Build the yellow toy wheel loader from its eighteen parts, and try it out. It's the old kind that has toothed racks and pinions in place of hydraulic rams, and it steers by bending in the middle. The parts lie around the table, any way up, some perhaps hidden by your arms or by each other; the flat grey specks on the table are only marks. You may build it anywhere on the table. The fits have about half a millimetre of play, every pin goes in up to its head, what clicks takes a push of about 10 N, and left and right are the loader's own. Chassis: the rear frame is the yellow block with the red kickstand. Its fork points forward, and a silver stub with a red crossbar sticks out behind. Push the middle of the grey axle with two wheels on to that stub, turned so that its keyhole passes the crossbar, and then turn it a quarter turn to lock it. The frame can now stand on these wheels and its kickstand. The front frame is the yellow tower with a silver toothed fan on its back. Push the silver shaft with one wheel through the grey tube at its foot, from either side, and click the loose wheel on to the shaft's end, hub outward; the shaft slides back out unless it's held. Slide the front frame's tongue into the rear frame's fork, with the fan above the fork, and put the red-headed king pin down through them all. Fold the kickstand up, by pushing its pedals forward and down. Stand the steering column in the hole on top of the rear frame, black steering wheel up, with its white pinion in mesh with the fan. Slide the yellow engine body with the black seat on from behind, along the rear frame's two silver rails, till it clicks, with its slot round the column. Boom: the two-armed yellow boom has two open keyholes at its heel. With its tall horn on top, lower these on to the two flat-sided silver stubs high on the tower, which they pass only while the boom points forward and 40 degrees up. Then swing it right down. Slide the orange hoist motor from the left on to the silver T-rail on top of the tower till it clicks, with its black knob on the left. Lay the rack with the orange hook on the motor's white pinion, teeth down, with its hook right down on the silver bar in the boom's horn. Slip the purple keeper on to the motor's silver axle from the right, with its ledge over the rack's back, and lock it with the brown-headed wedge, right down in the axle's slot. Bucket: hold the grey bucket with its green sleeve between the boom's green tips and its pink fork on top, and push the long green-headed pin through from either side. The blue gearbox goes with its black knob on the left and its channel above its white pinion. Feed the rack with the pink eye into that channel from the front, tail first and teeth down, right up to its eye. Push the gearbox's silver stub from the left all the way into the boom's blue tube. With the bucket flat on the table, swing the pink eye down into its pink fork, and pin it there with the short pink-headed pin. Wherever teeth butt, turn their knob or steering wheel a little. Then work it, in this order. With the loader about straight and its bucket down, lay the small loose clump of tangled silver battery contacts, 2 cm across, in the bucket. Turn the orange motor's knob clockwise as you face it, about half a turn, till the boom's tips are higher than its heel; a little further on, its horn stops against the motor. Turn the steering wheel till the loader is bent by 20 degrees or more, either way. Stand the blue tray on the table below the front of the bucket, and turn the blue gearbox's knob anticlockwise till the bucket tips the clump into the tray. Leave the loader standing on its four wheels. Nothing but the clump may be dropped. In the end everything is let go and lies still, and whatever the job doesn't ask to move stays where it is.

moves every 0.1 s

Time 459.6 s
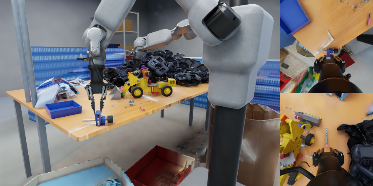C514 R485566584481598492447497585026e579472551 L458566417503596472599501516020e507419430

R496510499 L502501501
R496512498 L502501501
R497510498 L502501501
R498508500 L502501501
R498504500 L502501501
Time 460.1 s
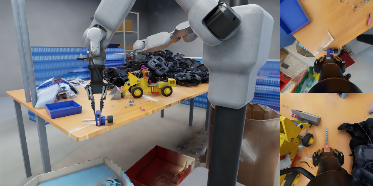C514 R484571583482598491447498585026e577475550 L458566417503596472599501516020e507419430

R498504500 L502501501
R498505499 L502501501
R498508498 L502501501
R498507499 L502501501
R498503499500500500474 L502501501
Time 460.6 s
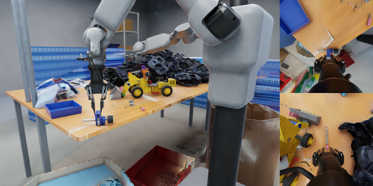C514 R483574583482598491447498585021e576477550 L458566417503596472599501516020e507419430

R499500500501500500474 L502501501
R499499500501499500483 L502501501
R499500499500499500492 L502501501
R500500500500500500491 L502501501
R500500500500500500491 L502501501
